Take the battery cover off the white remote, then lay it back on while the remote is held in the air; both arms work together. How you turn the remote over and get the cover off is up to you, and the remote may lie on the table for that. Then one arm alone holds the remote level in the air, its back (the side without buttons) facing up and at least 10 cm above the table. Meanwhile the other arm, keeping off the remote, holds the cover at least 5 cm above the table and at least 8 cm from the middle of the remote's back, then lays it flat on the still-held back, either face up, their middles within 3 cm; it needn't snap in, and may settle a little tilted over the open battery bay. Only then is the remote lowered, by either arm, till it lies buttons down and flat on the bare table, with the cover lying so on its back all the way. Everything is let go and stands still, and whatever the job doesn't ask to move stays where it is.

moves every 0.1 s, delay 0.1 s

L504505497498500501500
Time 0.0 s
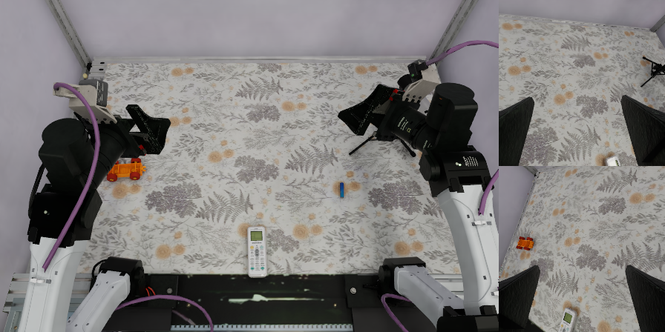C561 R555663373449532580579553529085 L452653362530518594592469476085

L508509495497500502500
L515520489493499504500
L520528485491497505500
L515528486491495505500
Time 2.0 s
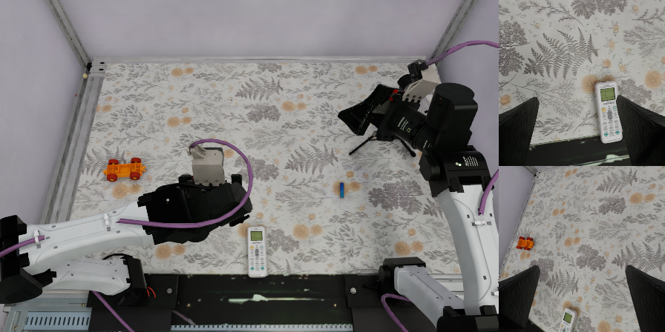C561 R555663373449532580579553529085 L487700337511570571599492492075

L521518483493494502500
L523519483492494502500
L523522481490495503494
L523523480489495503494
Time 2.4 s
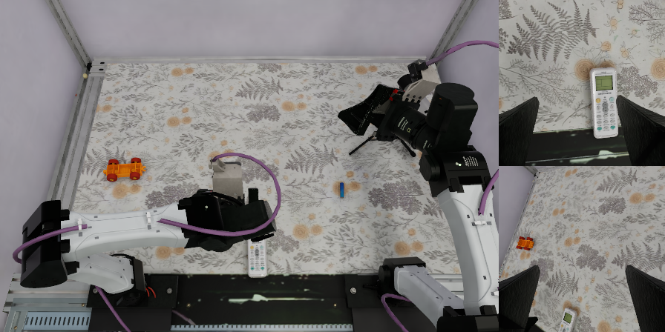C561 R555663373449532580579553529085 L494709332504575566600498497074

L522521480490496503500
L516513484492497501500
L514509486493497501500
L512506488494497501500
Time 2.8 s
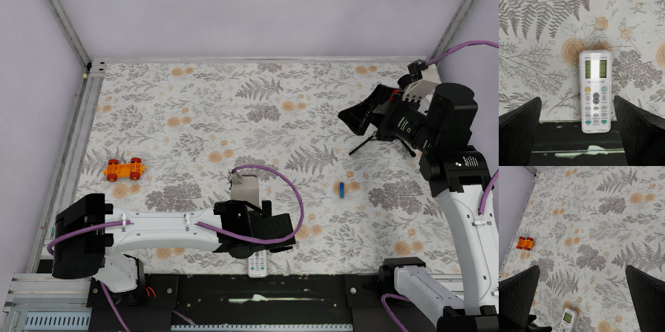C561 R555663373449532580579553529085 L499717327499581559600501500070

L513506489495498501500
L510506489495499502500
L508504491496499502500
L508500492497499501500
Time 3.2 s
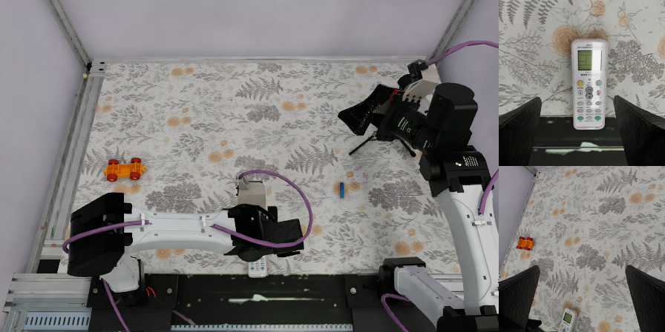C561 R555663373449532580579553529085 L503722324497584555600503501070

L508499493497499501500
L506500493497499501500
L506500494497499501500
L505500494
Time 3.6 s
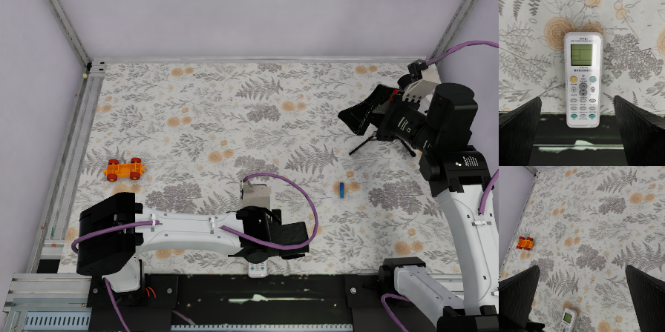C561 R555663373449532580579553529085 L504723323496585553600504502070

L504497495
L504495496
L504493498
L503493498
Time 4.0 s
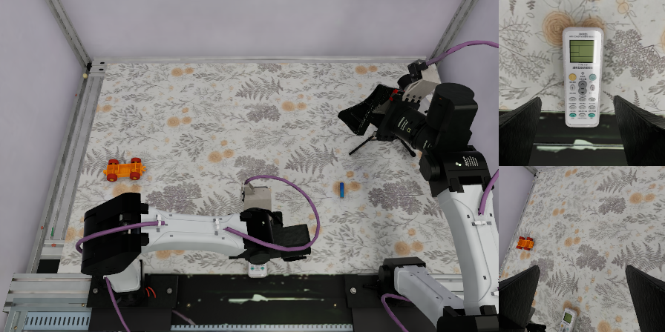C561 R555663373449532580579553529085 L505724322495585552600504502070

L503493498
L503493498
L502494499
L499497499
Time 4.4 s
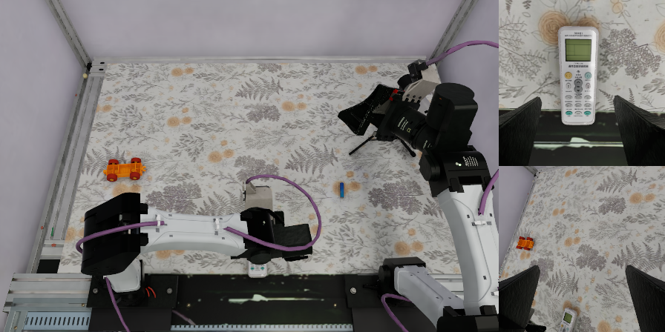C561 R555663373449532580579553529085 L506723322497585552600503502070

L496500499
L497501499
L498500500
hold
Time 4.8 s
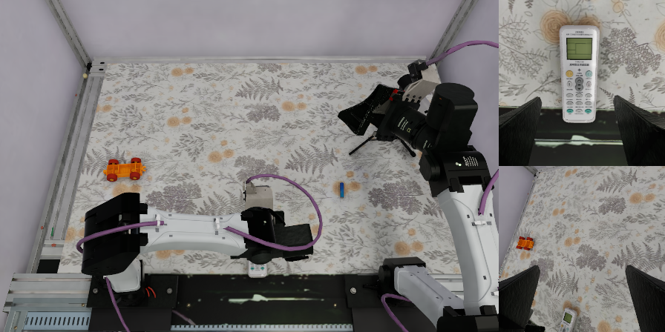C561 R555663373449532580579553529085 L506723322495586552600505502070

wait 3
L501503499
L501506497500501500500
L502513494
L502520491499502500500
L501526491
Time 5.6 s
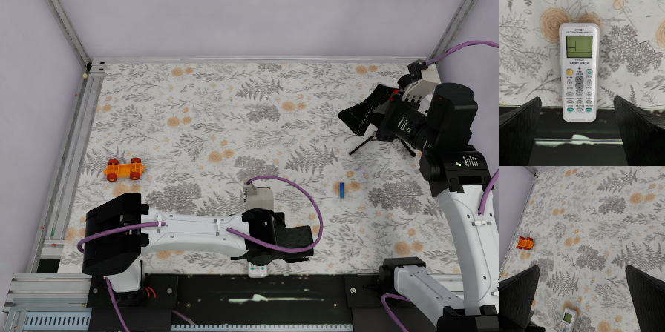C561 R555663373449532580579553529085 L507724321496586552600504501070

L498530493
L498527495
L499524497
L499520498
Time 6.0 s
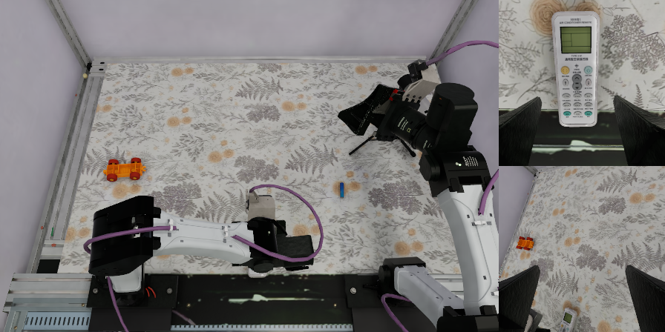C561 R555663373449532580579553529085 L507730319496586551600505500070

L498519499
L496518499
L496518499
L496518499
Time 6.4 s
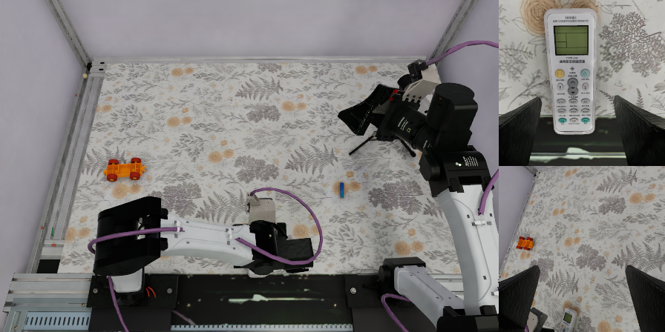C561 R555663373449532580579553529085 L507734319496586551600504500070

L496517499
L495514499
L495511499
L494508499
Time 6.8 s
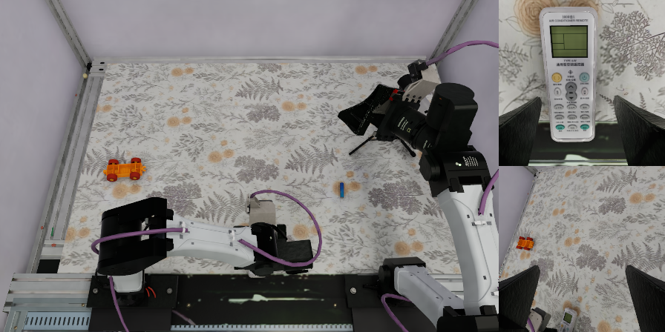C561 R555663373449532580579553529085 L508736319497586551600504500070

L494508499
L493508499
L493508499
L494507499
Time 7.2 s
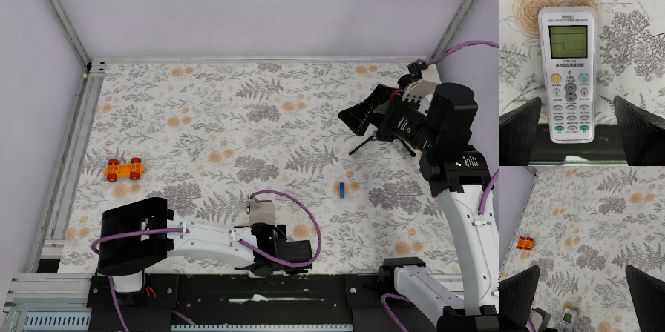C561 R555663373449532580579553529085 L506737319496586551600505500070

L498503499
hold
hold
hold
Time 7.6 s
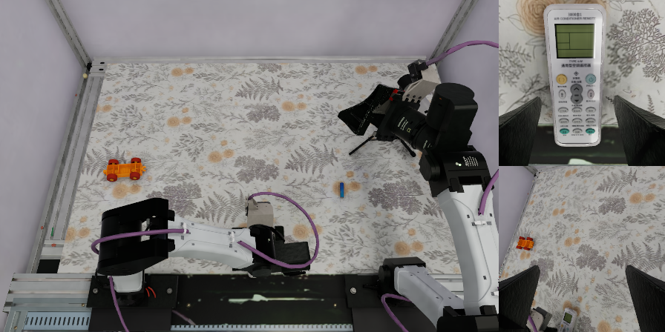C561 R555663373449532580579553529085 L506737319496586551600504500070

hold
hold
L499500500500501500462
L499500500500501500462
L499500500500501500472
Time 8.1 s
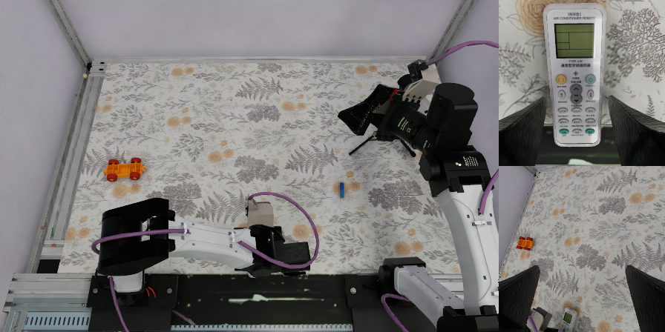C561 R555663373449532580579553529085 L506738319496586551600504500046

L499500500500501500486
L500500500500501500486
L500500500500501500486
R498502500498499501500 L500495500
R497503500496498501500 L500490500
R492507500491496502500 L500478501501501501490
R488509499488494503500 L500465503502502501490
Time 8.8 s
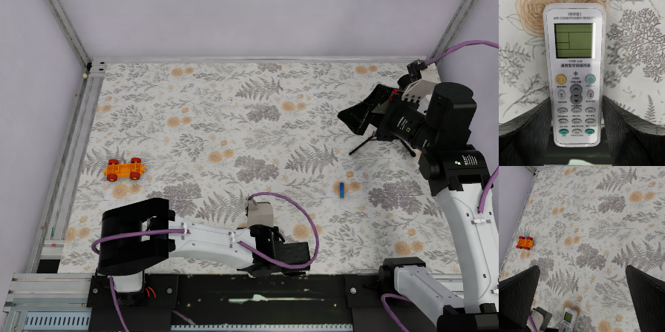C561 R554666373449537577579555526085 L506737319495586551600506500046

R484507497485492505500 L501459509506506502490
R480504495485490506500 L506455515511509501490
R478503493484489507500 L506459523516513503490
R478504492484489507500 L505464529520515505490
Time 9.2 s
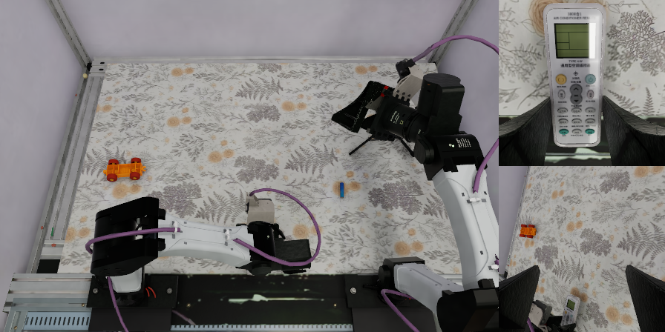C561 R551670374443547567575562520085 L505731321496583555599510493046

R477504491483489508495 L505465533523517506490
R477504491483489508495 L507463535525518505490
R477504491482489508495 L508462536526519504490
R477504491482489508500 L506464535527519504490
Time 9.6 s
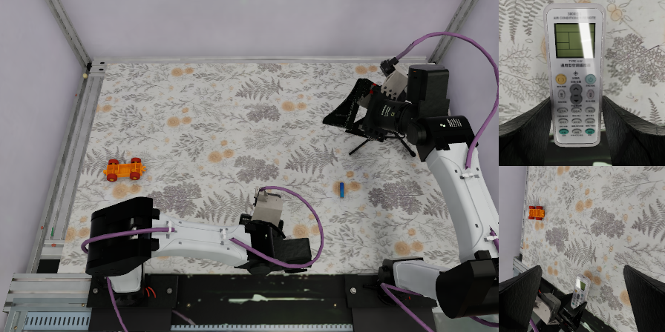C561 R546674374437554555571569514080 L505726327500574567597517481046

R477504491482489508500 L504466534527518506490
R476503490482489508500 L505466534527517506490
R476502489482489509500 L507464534528517505490
R476502489482489509500 L507463534528517504490
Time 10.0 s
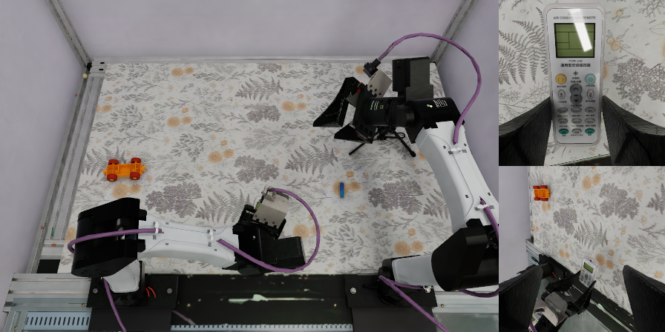C561 R541678374430560539567574506079 L504722333509561579590530467046

R476502489482489509500 L508461533528517503490
R476502490482489509500 L510459533528516502490
R476501490482489510495 L510457534528514501490
R476501489481489510495 L510456533528514501490
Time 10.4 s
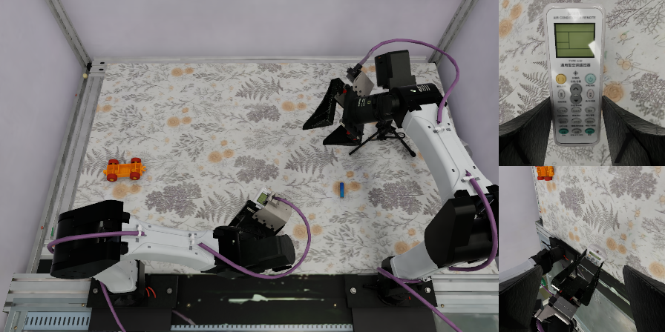C561 R535683373425562522563577497078 L503719339522545586579544457046

R476500489481489510495 L510454532528514501490
R475499489480489510500 L510452531528514500490
R475499488480489510500 L511450529527514499490
R476498488480490510500 L512449527526515498490
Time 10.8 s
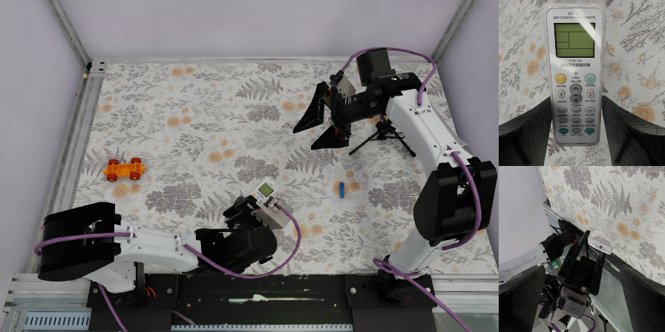C561 R528687373421561503560579486073 L502715348533527590565562457046

R476498488480490511500 L513448524525517497490
R476498488480490511500 L513448523525518497490
R477496489481491511500 L512449520525518497490
R479495489483491510500 L512450517523517496490
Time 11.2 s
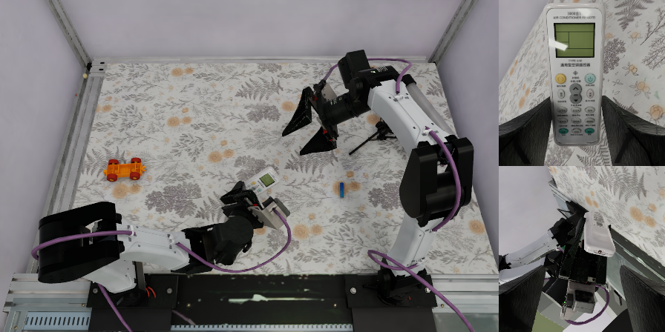C561 R523691372418557488558578477073 L501710353544516588555573459046

R482492489486492510500 L512453514521515495490
R488488490490494509500 L512458509516511494490
R490487491492495508495 L511462507514510493490
R490487492492495508495 L509466506513509494490
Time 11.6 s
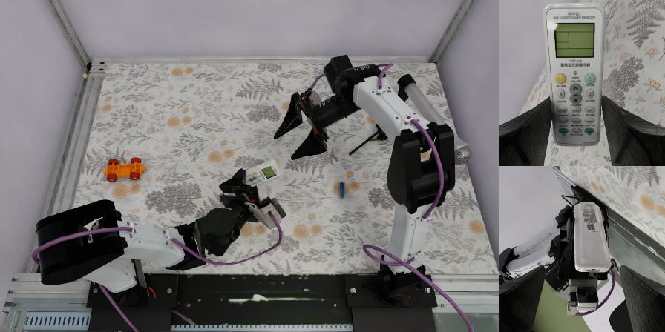C561 R520693371417552478556577471071 L502704356554506584548580463046

R488489493492495508500 L506468508513508494490
R487491492490495508500 L505468508513508495490
R488492492489495508500 L506468508513508495490
R490489493492496507500 L506471506511507494490
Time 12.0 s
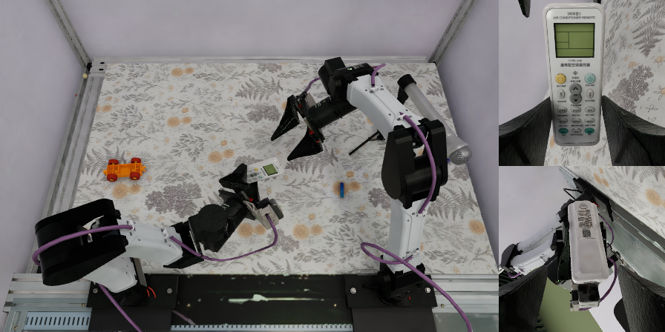C561 R517694371417549472556576468069 L502702358559502581545583466046

R493487494494497507500 L506473504509506493490
R495485493496498506500 L506476502507504493490
R496484494497498506500 L505478502506503493490
R496485495497499506500 L504479502505502493490
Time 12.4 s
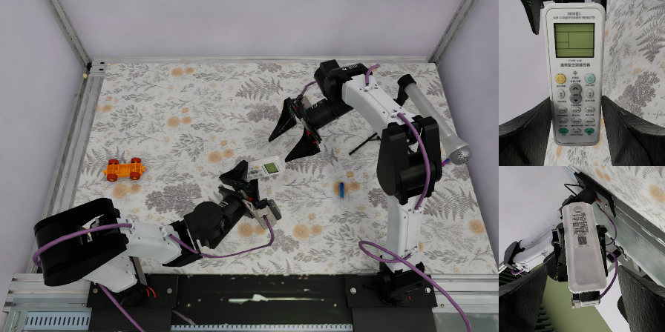C561 R517695371417548470556576466069 L503701359562499579543584467046

R496485495498499506500 L503480502504501493490
R496488496498499505500 L502482502504501494490
R498491497498499504500 L502484502503500495490
R499493498 L502487502502500496490
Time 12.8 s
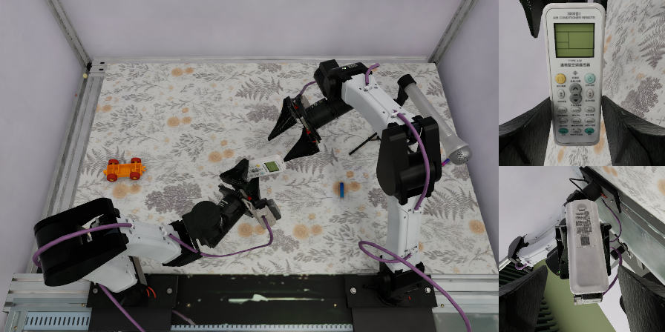C561 R516692370416544469553578466069 L503698359563495578545584469046

R500497499 L502490501501500497490
L502492501
R501503501 L502492501
R501503501 L502493501
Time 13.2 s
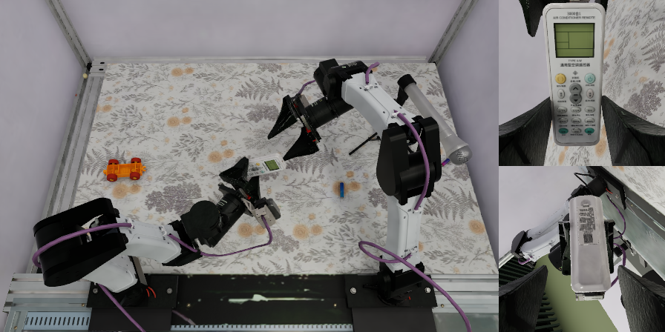C561 R516690369415542468552578465069 L503697359563494578546583469046

R501503501 L502495501
R500503501 L501498501
R500502501
R500502501 L500503500
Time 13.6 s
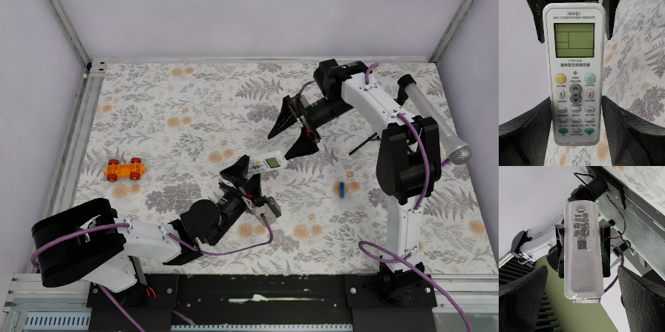C561 R515690369415542468552578465069 L504695359562492578548583470046

L500502500
L500503500
L500503500
L500502500
L500502500
L500502500
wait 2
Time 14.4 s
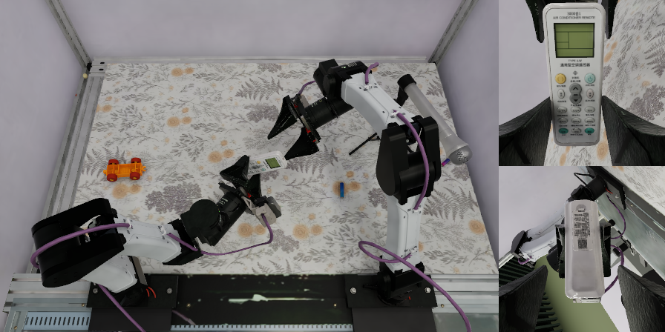C561 R515691369415542468552578465069 L504696359562493578547583470046

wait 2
R496502494501500502500
R492503489501501504500
R489502484501501505500
R487493483504500506500
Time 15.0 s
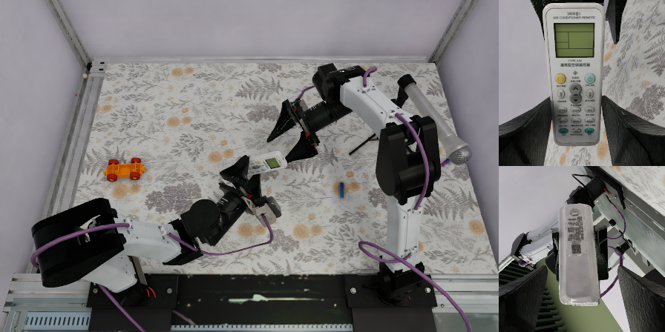C561 R514696366416542466553575460069 L504696359562493578547583470046

R487483488507500508500
R489480492507501508500
R492483492505501507500
R493486492504501506500
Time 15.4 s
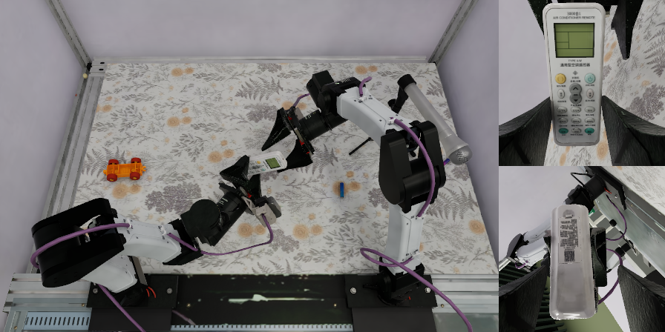C561 R512695364414541468551577462069 L504696359562493578547583470046

R492486491504500506500
R492485490504500506500
R493485491504499506500
R495485493504499505500
